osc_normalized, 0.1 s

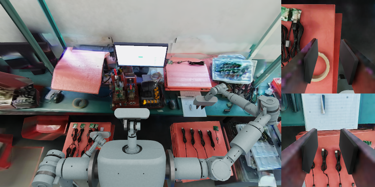R 534 -534 177, 13 0 -99, -4 -100 0, 33. L 390 299 -63, 41 0 -91, -1 -100 -1, 34. Camera -121 -42 1389, 55 0 -84, 0 -100 0

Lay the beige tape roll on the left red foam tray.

[0.000, 0.000, 0.000, 0.000, 0.000, 0.000, 0.26, 0.076, -0.005, 0.058, -0.003, -0.007, -0.001, 0.23]
